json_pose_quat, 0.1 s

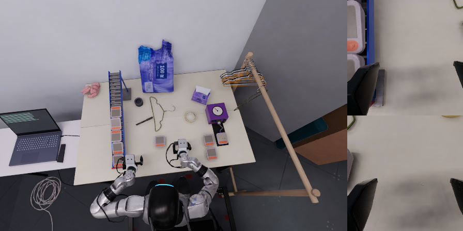R 355 -66 65, 76 10 -64, 11 -99 -2, 82. L 247 223 107, 78 10 -62, 11 -99 -2, 82. Camera 57 -45 1145, 42 3 -91, 4 -100 -2
{"right": {"position": [0.355, -0.066, 0.065], "rotation": [0.035, -0.906, -0.046, -0.420], "gripper": 0.082}, "left": {"position": [0.247, 0.223, 0.107], "rotation": [0.034, -0.899, -0.044, -0.434], "gripper": 0.082}}

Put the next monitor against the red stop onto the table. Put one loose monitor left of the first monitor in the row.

{"right": {"position": [0.367, 0.006, 0.061], "rotation": [0.015, -0.906, -0.041, -0.420], "gripper": 0.083}, "left": {"position": [0.228, 0.276, 0.124], "rotation": [0.032, -0.886, -0.049, -0.460], "gripper": 0.083}}
